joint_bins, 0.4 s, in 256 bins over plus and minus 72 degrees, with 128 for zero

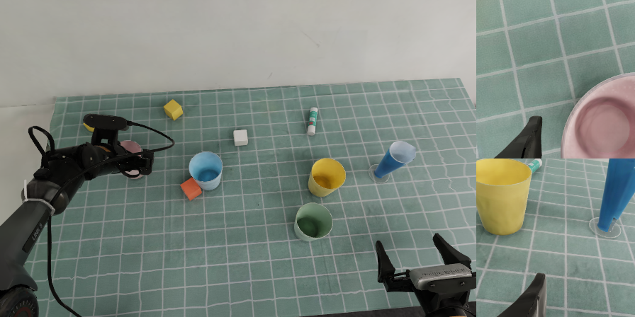R joints -2 -1 2 3 24 -12, 172 -299 100, 93 -3 -37, 2 -99 15, 100. L joints -1 99 -64 -9 30 16, 420 274 65, 46 -9 -88, -20 -98 0, 100. Camera 95 41 694, 43 -3 -90, -7 -100 0

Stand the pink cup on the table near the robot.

128 128 128 128 128 128 255 128 128 128 128 128 128 172
